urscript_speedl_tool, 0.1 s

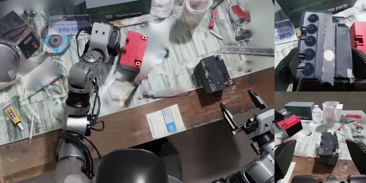R 275 669 91, -40 25 88, 92 7 40, 82. L -96 766 293, 17 72 67, 97 -1 -24, 68. Camera 861, 0 99 17, 100 0 0

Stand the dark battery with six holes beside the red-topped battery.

speedl(in_tool([0.000, 0.000, 0.000, 0.00, 0.00, 0.00]), a=5) # right
rq_move(0) # right
speedl(in_tool([-0.020, -0.001, 0.022, -0.02, 0.01, 0.00]), a=5) # left
rq_move(169) # left
